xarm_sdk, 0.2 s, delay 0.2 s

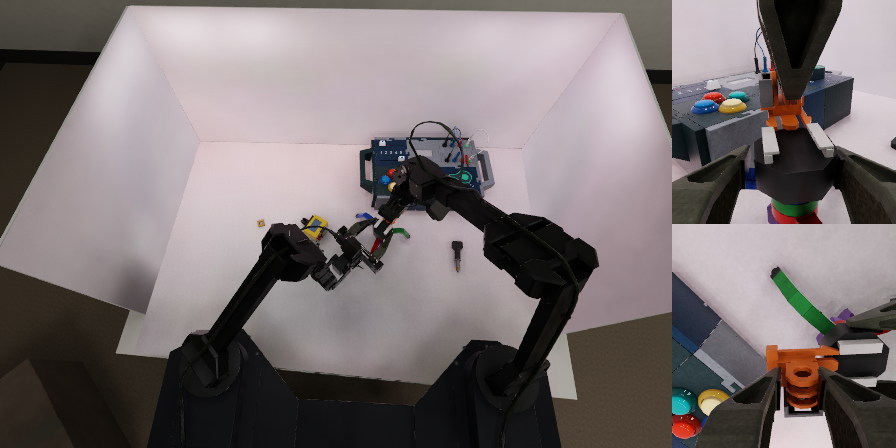R 393 -100 130, 0 3 -100, -79 61 2, 22. L 357 -67 86, 71 -70 3, -70 -71 -3, 54. Camera -13 37 922, 42 2 -91, 4 -100 -1
right.set_servo_cartesian([392.9, -99.8, 130.5, 179.0, 1.2, -127.4])
right.set_gripper_position(275)
left.set_servo_cartesian([357.2, -67.3, 85.7, -38.2, -87.6, 173.6])
left.set_gripper_position(664)

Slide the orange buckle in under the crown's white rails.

right.set_servo_cartesian([395.6, -97.0, 133.9, 179.3, 1.7, -127.1])
right.set_gripper_position(132)
left.set_servo_cartesian([357.2, -67.3, 85.6, -38.7, -87.6, 174.0])
left.set_gripper_position(496)
